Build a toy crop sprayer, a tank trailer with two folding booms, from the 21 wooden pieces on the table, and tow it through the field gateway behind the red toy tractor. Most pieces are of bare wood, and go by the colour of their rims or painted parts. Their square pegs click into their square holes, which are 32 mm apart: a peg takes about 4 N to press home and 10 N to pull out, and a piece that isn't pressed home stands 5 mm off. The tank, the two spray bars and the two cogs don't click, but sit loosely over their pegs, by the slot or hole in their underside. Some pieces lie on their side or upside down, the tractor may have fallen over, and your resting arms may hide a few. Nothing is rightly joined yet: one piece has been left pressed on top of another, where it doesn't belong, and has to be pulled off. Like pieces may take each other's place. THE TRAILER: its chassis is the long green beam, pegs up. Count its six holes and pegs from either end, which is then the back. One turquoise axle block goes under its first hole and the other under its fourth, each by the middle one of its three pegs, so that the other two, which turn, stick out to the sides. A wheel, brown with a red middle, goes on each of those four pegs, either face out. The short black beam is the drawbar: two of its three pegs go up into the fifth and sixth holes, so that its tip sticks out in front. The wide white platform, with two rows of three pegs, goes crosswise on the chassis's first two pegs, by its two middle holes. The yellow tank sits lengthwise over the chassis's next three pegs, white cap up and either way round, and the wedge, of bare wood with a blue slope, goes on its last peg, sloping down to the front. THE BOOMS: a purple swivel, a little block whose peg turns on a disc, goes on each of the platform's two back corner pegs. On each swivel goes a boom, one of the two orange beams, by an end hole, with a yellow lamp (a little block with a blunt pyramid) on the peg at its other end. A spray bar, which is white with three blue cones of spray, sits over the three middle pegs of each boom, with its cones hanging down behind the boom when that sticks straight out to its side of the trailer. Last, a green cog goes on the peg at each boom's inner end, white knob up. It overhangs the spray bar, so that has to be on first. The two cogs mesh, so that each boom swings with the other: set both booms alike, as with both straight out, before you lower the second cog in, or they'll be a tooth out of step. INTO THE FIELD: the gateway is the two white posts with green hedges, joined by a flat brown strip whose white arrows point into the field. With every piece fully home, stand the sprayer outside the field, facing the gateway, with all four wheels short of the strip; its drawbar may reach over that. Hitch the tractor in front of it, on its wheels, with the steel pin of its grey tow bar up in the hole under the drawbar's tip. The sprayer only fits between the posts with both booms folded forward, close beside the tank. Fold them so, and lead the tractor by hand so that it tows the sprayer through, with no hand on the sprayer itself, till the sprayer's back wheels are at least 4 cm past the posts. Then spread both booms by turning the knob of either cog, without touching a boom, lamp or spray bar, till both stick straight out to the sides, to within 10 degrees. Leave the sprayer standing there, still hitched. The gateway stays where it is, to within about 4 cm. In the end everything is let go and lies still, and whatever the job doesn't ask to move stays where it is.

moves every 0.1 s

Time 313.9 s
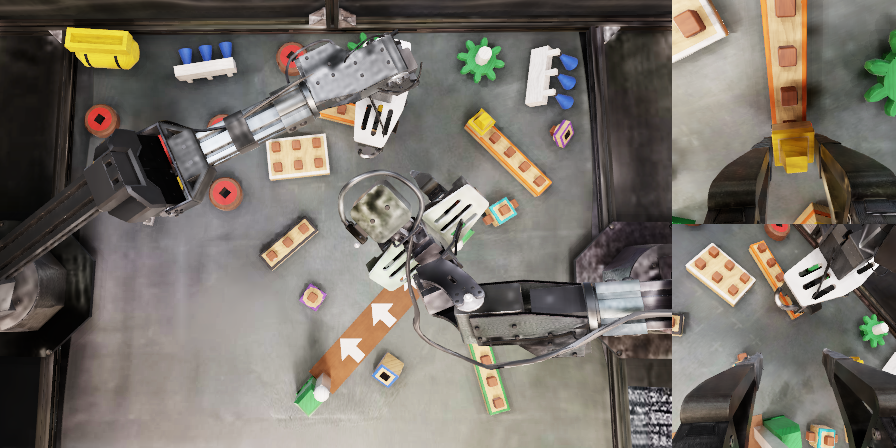C583 R520676279479571568570463561045 L512710314502600506523494597030

hold
hold
L500498501
L501497502
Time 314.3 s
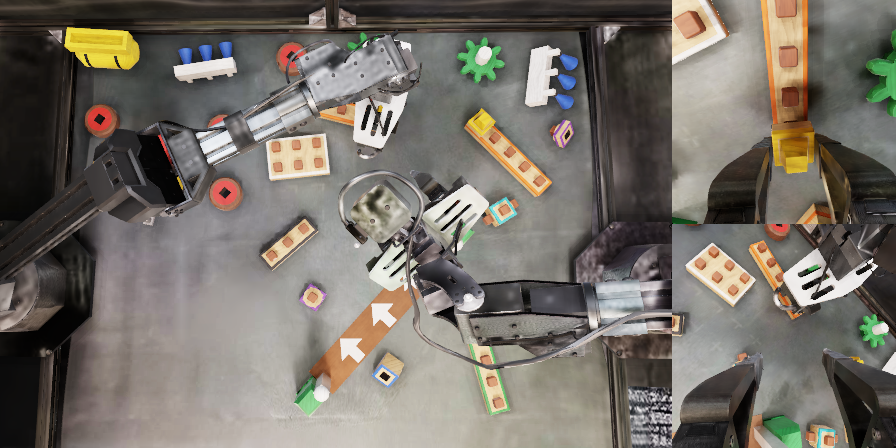C583 R520676279479571568570463561045 L512710313502600505523494597030

L500498501
hold
hold
hold
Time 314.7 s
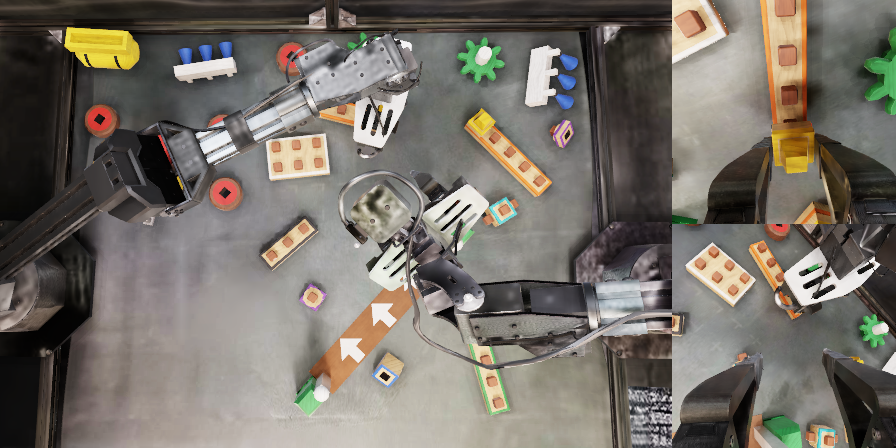C583 R520676279479571568570463561045 L512709313502600505523494597030

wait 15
L499502501500499500490
L498503503501498501490
L499503502
hold
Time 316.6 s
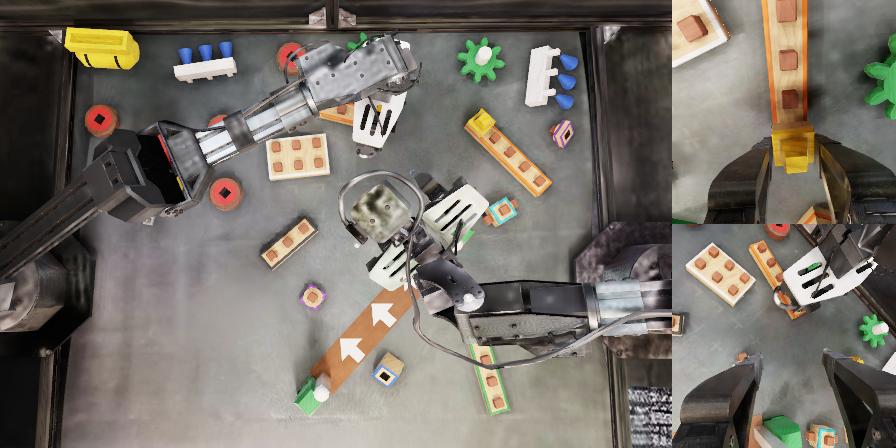C583 R520676279479571568570463561045 L511709314501600506523494597030

L501502500
L501505501
L500506501
L501505500
L501507500
L501506500
L500506500
L500506500
L501506500
L500505500
L500506501
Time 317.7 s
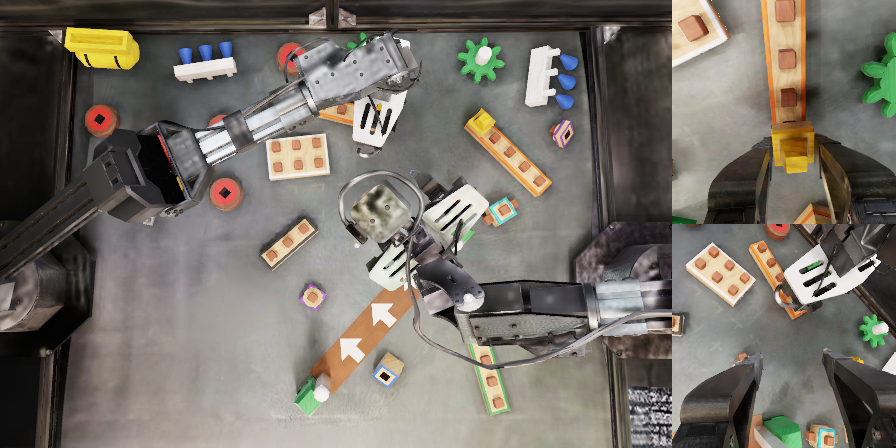C583 R520676279479571568570463561045 L511709314501600506523494597030

L501505501
L500507500
L500506500
L500506501
L499506500
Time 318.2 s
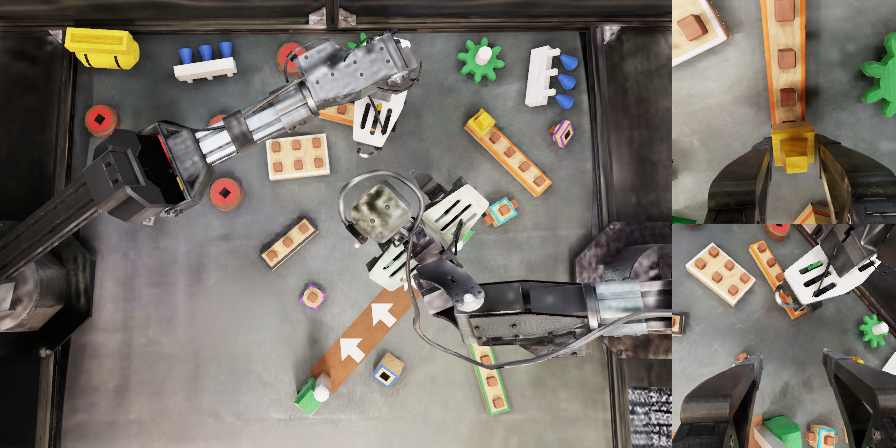C583 R520676279479571568570463561045 L511709314502600506523494597030

L500506500
L500506501
L500506500
L500505500
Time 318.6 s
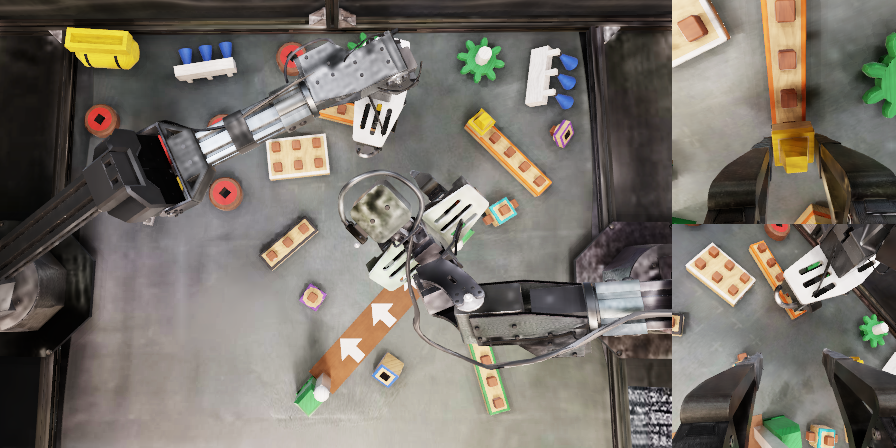C583 R520676279479571568570463561045 L511709314501600506523494597030

L501505500
L501507500
L501507499
L502507499499500499490
L502510498
L501510497499499500490
L500504499
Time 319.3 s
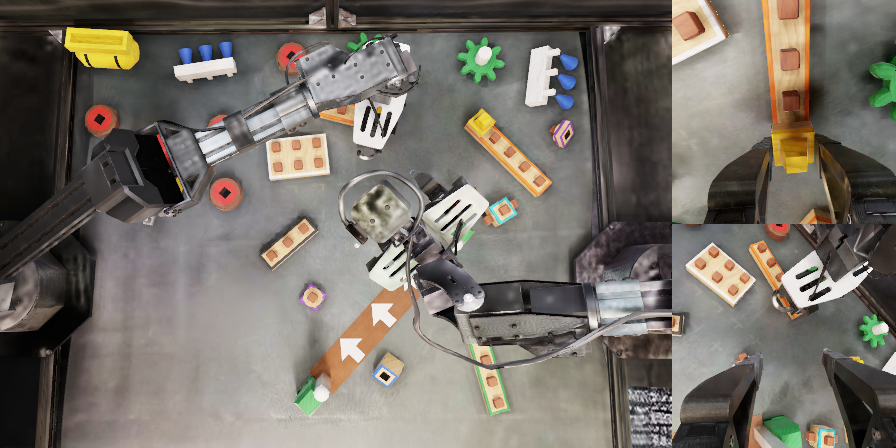C583 R520676279479571568570463561045 L511711313502600505522494597030

L500504499
L499504499
L500504499
L500503500
L500504499
L500504498
L500503500
L501502499
L500505499
L501504499
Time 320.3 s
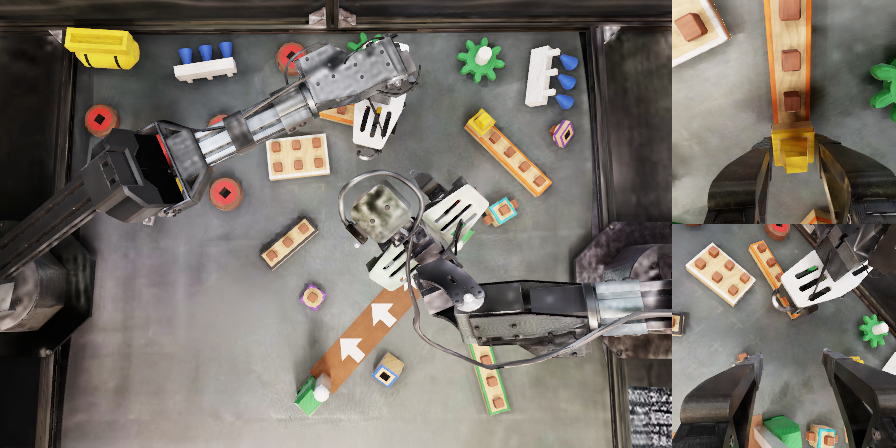C583 R520676279479571568570463561045 L511711313501600505522495597030

L501503500
L501505500
L500506499
L501504499
L501505500
L501504499
L500504498
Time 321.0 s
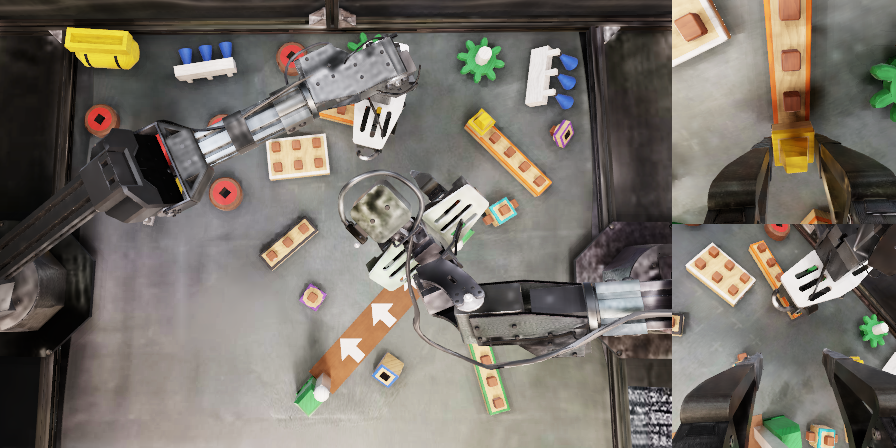C583 R520676279479571568570463561045 L511711313501600505522495597030

L500505500
L501504500
L501504499
L500505500
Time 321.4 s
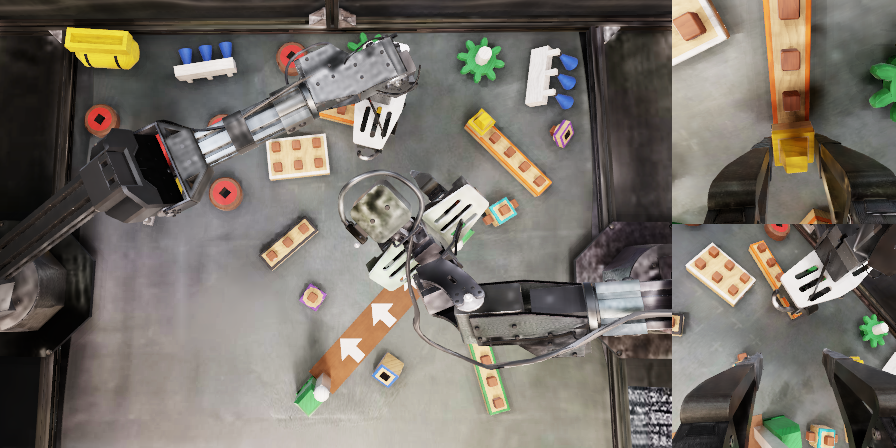C583 R520676279479571568570463561045 L511711313502600505522494597030

L500505499
L501504499
L500504499
L500504500
L500503500
L500504498
L500504499
L500505500
L501503500
L500505500
L500505499
L501505500
L501505499
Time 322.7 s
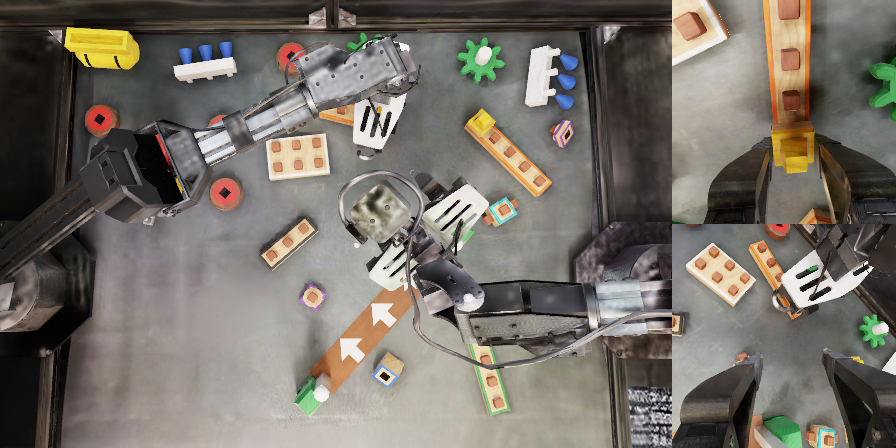C583 R520676279479571568570463561045 L511711313502600505522494597030

L500505499
L501504499
L500505499
L500505500
L501504498
L501504499
L500509500500500501490
L499513500
L499513501
L500514500500501502490
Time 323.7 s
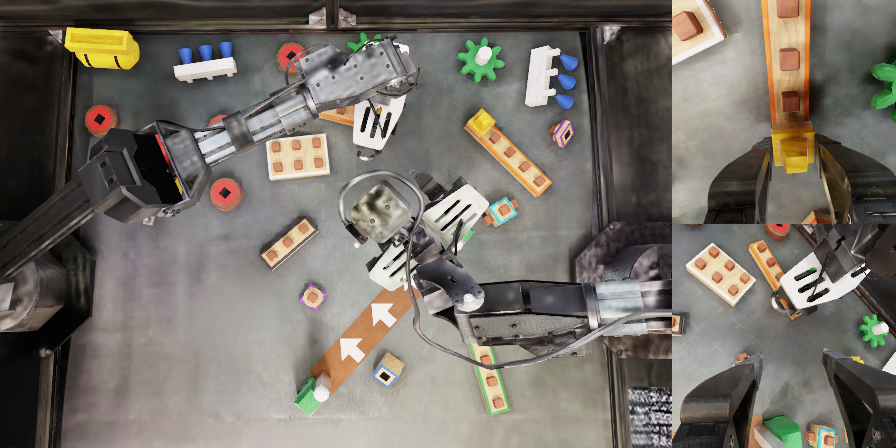C583 R520676279479571568570463561045 L511712314502600506522494597030

L499512500
L500510500
L499510500
L499509500
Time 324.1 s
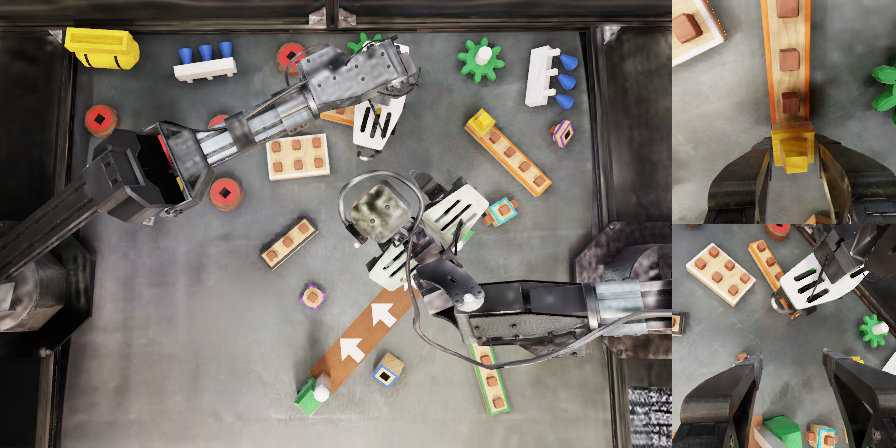C583 R520676279479571568570463561045 L511713314501600506522494597030

L499516498499500502490
L496524496497500503490
L495530495497500504490
L492537495496500506490
L493533494496500506490
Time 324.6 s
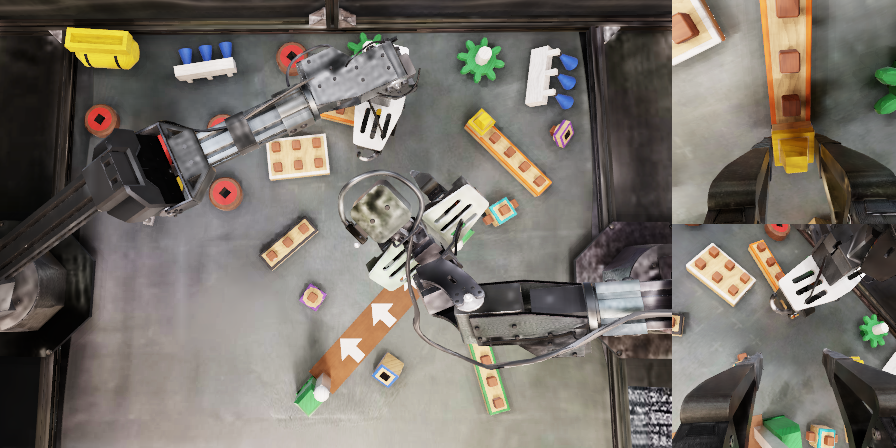C583 R520676279479571568570463561045 L511714314501600506522494597030

L493532495496500505490
L493531496497500505490
L493531494497500505490
L493532495497500505490
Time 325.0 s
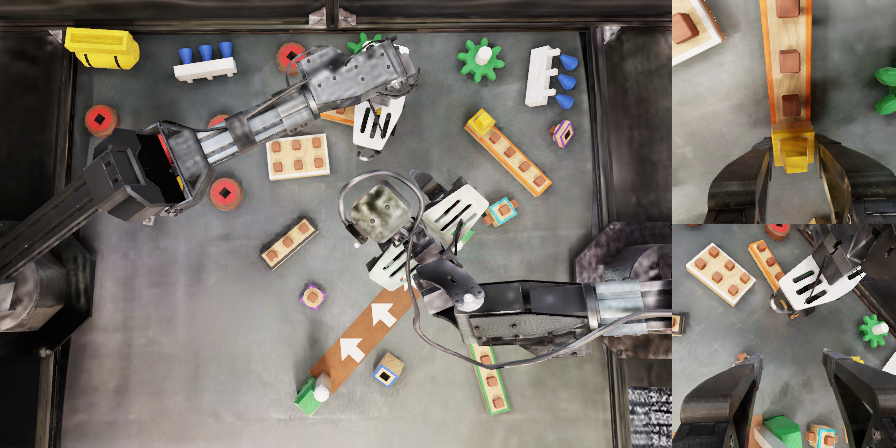C583 R520676279479571568570463561045 L511714314501600505522495597030

L497517497499500503490
L500502500501500501490
L500503500
L500505500
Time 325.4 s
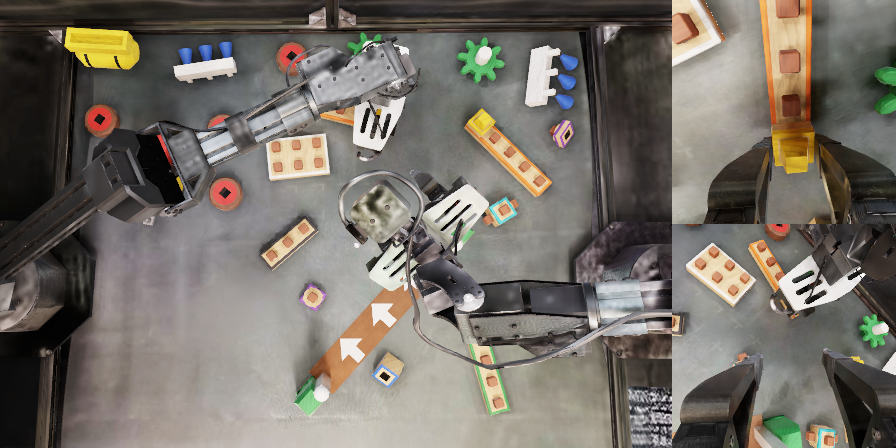C583 R520676279479571568570463561045 L511714314501600506523494597030

L500505499
L500506499
L500506499
L500505499
L500506500
L500506499
L500506498
L501504499
L500506500
L500505500
L500505499
L500505500
L501505499
L500506499
L501506499
L501505499
L500504500
L500506499
L501504500
L500506500
L500506499
L501505499
L500506499
R501507494496503502508 L500502499
R501516487491507504508 L499499502
R501520479487510506505 L500498500500500500516
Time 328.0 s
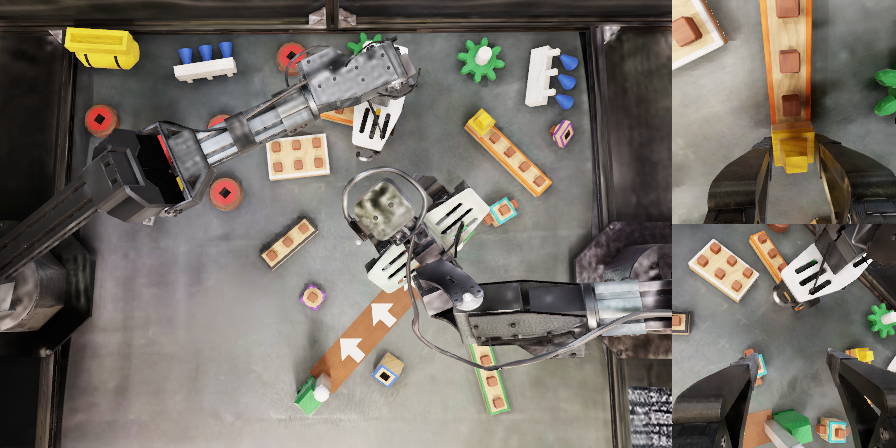C583 R520678277480574564575470559052 L511713314500600506523494597031

R501522475485511507500 L501499500500500500516
R500520475486511506500 L500486498501500497513
R499517476487510506500 L499471497503501494500
R499514479489508505500 L499464496504501493500
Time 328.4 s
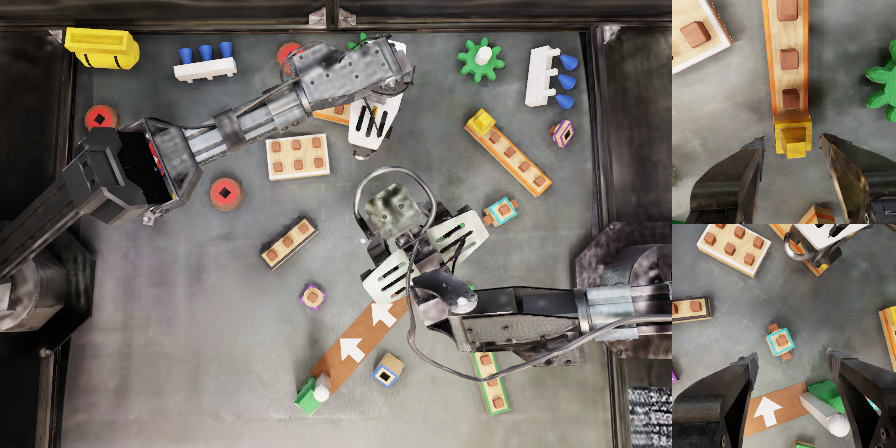C583 R520685269482582554585485551053 L510708313504600507523492597045

R498511481490508504500 L490467492502500496500
R499511481490509504500 L480475486
R498511480490508504500 L475474484
R497507485493505503500 L483484488
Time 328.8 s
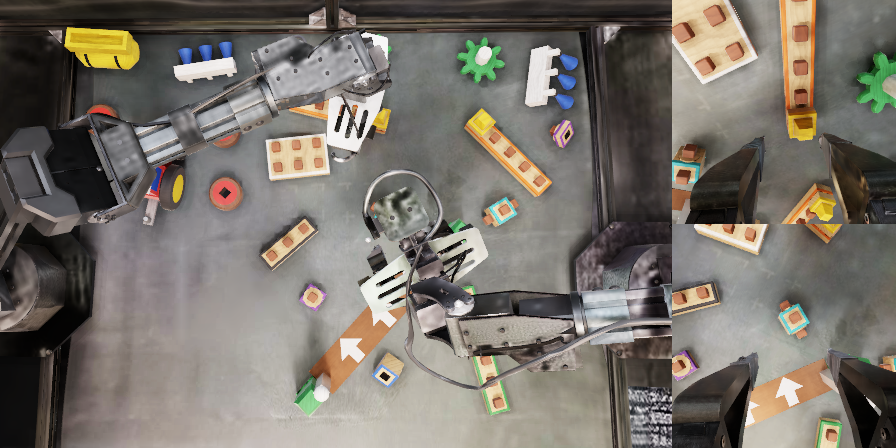C583 R521689263484587547590494542053 L503697310506599509523490597045

R498507486493506503500 L481487488499500501500
R498508484492507503500 L475488484
R498509481491509504500 L469486483499500502500
R497506485494505503500 L480490486
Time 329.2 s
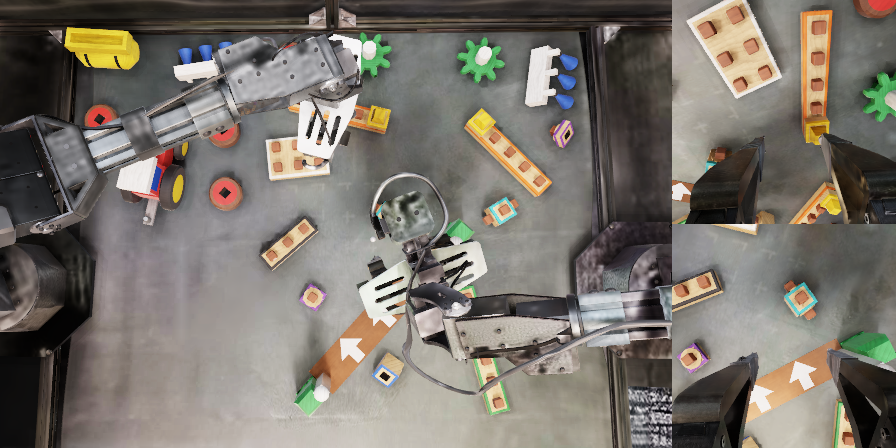C583 R521691258485590541594501533053 L494691306505600508523491597045

R498506485494505502500 L479492486
R498507483492507503500 L472495484499500502500
R498509481491509503500 L467492482
R498506485493506502500 L477495487
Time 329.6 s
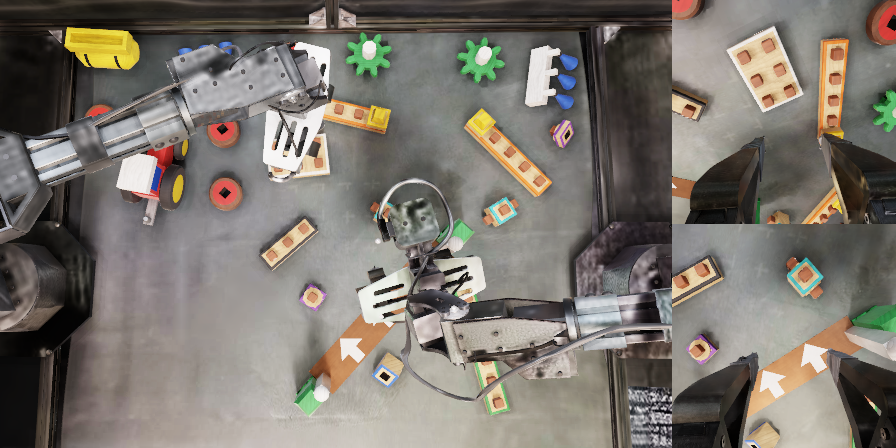C583 R521694253486593534597506524053 L484686301504600508523492597045

R499506485493506502500 L477499487499500502500
R498506483492508502500 L471502484499500503500
R498508480491509502500 L466499482499500503500
R498505485494506502500 L477502487
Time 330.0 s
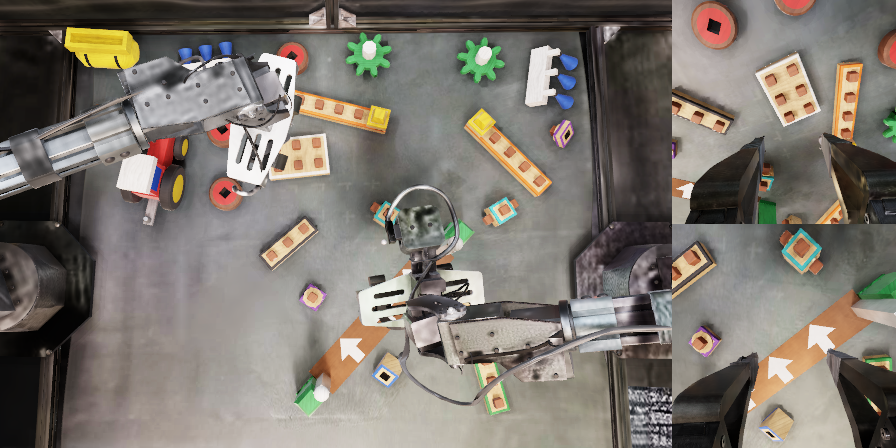C583 R521696249487595528599509514053 L475684296503600507523492597045

R498505482492508502500 L476505487
R499508477489511502500 L471507484499500503500
R499506481491509502500 L477507486498500503500
R498507479491510502500 L489508492
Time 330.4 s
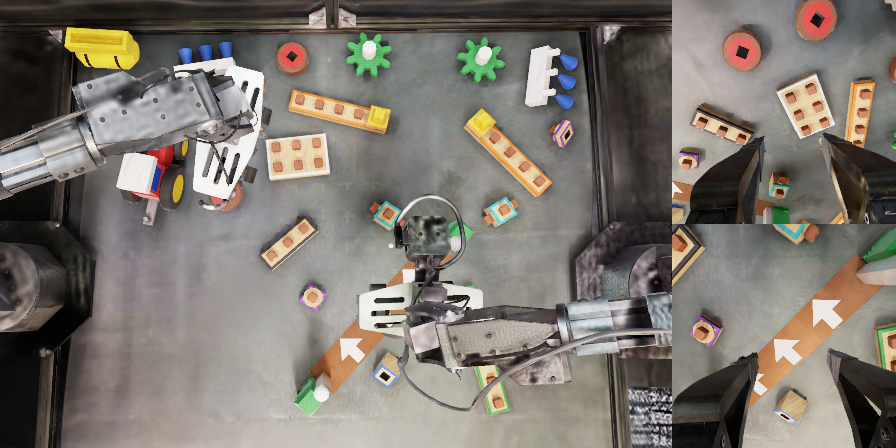C583 R520698242487597520599513499053 L466682292503600507523493597045

R500508476489513501500 L497510496
R500509472487515501500 L500509498
R500508471487516501500 L500510499
R501509471487516500500 L500510499
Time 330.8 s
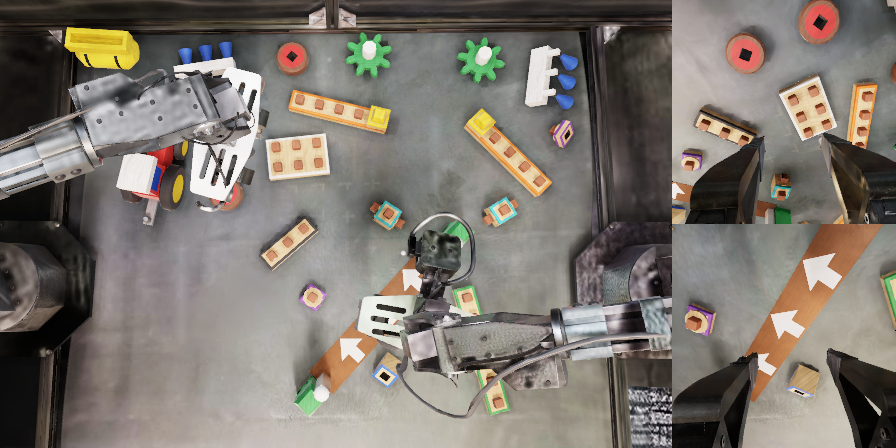C583 R520700233489599508596513477053 L465682292502600507523493597045

R503509471487516499500 L501509499
R503510471487516498500 L501509499
R504510471487516498500 L501509498
R503508473488516498500 L501509499
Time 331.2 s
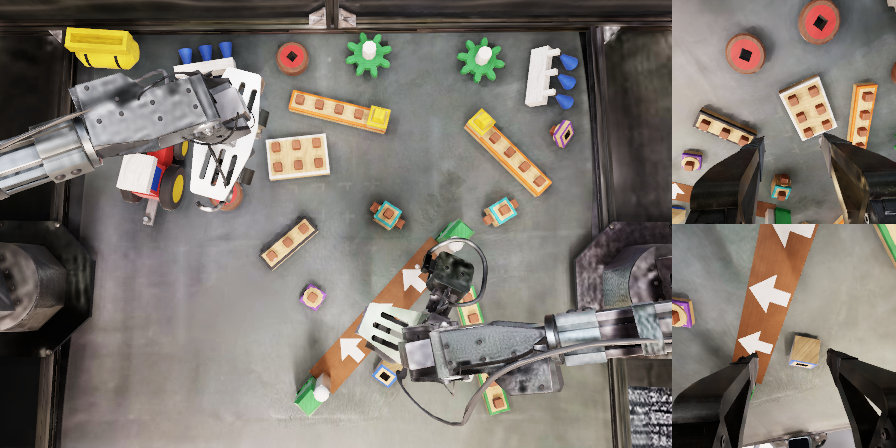C583 R519701224489599496589507455053 L465683292502600507523493597045

R501506476489514498500 L501509499
R503507480491511497500 L501509499
R504507485494507498500 L502509499
R502508489496504498500 L502509499
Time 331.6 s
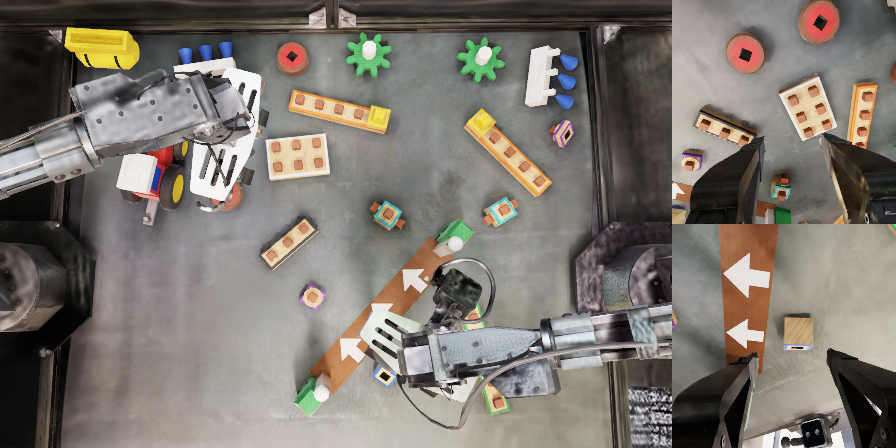C583 R519703219490599488582502443053 L465683292502600507523493597045

R503509491497503498500 L501509499
R503510491497503498500 L501508499
R502509491497503499500 L501509500
R503510491497503498500 L501509499
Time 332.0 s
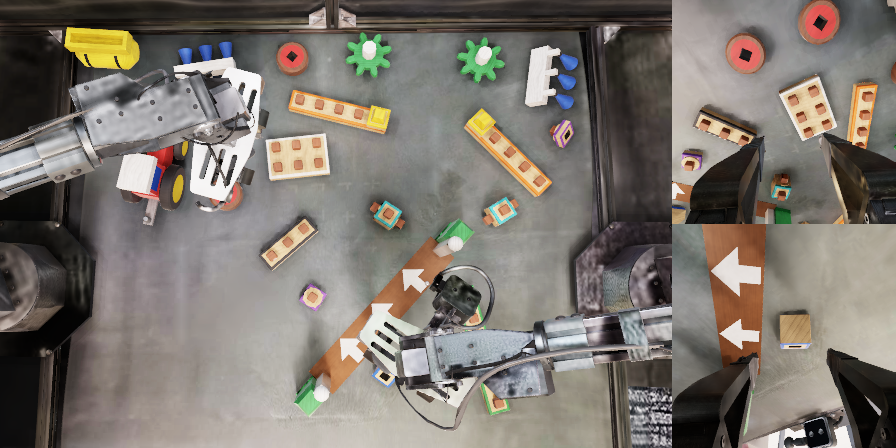C583 R518704217490598486580500440053 L465683292502600507523493597045

R504508493498502498500 L501509499
R505506495 L501509500
R503504496 L501508500
R503503496 L501509499
R504503497 L501509500
R504503497 L501509499
R504503496 L501509499
R503502496 L501510499
R503502497 L501509499
R503502496 L501509500
R504503497 L501509499
R504503497 L501509499
R503503497 L501509499
R502501496 L501509499
R503502496 L502509498
R504503497 L502508499
R504503497 L501509499
R503502496 L501509499
R503503497 L502509499
R504502497 L501509499
R503503497 L502509499
R504502497 L501508499
R503502497 L501509499
R503503496 L501509499
R504503497 L501509499
R503502497 L501508499
R503503497 L501509499
R504503496 L501508499
R503503497 L501509499
R504502497 L501509500
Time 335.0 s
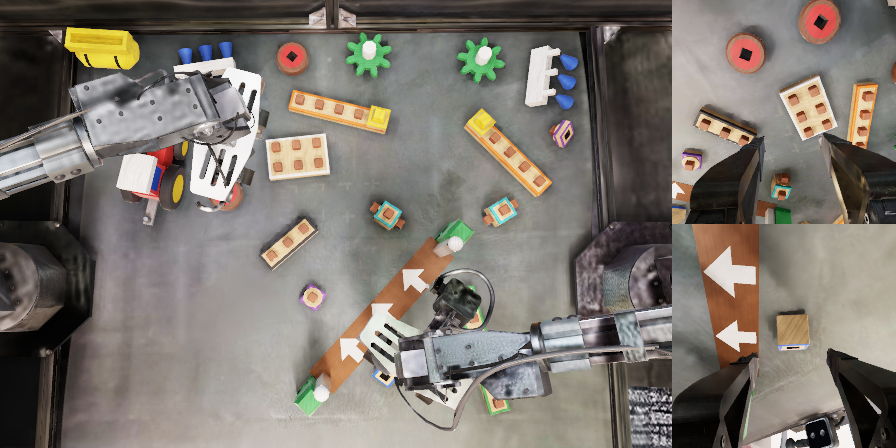C583 R518706216490598485579499439053 L465683291502600506523493597045

R503503497 L501509499
R503502497 L501506500
R504503497 L501507499
R503503496 L501506499
R503502496 L501506499
R503502496 L500506500
R503502497 L500506499
R503502497 L500506500
R504502496 L501506499
R504503496 L500506499
R502510494 L501506499
R501517491498499500500 L501506499
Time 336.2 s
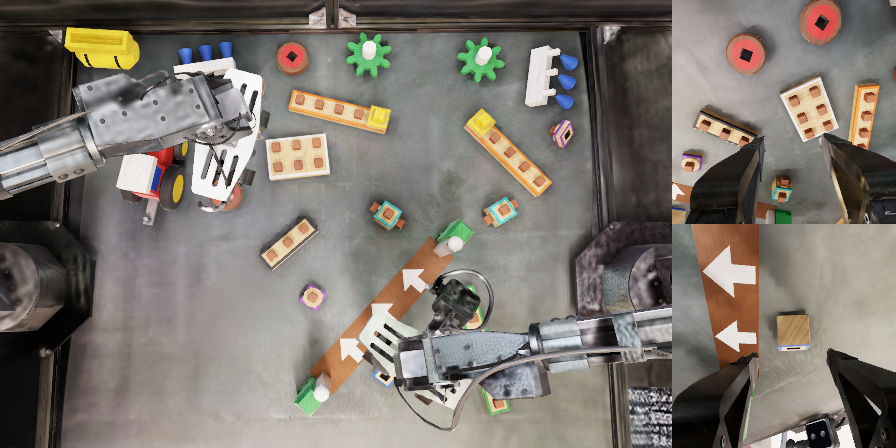C583 R518707215490598485579499439053 L465683291502600506523494597045

R501521490 L501505499
R502521491 L501506499
R502519493 L501506499
R502515493 L501506499
